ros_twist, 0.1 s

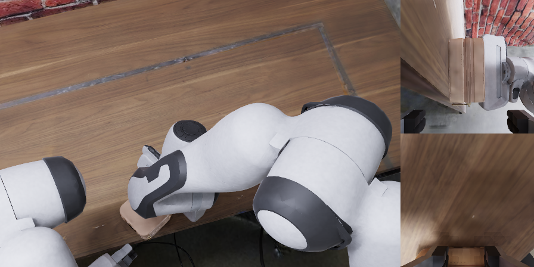R 374 48 26, -15 28 -95, -88 -48 0, 33. L 272 165 24, 48 -88 0, -1 -1 100, 78. Camera 56 56 1127, 38 -11 -92, -29 -96 0

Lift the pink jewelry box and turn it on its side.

right_twist: {linear: {x: -0.013, y: 0.019, z: 0.001}, angular: {x: 0.00, y: 0.00, z: 0.00}}
right_gripper: {position: 0.035}
left_twist: {linear: {x: 0.002, y: 0.004, z: 0.001}, angular: {x: -0.03, y: 0.00, z: 0.01}}
left_gripper: {position: 0.078}
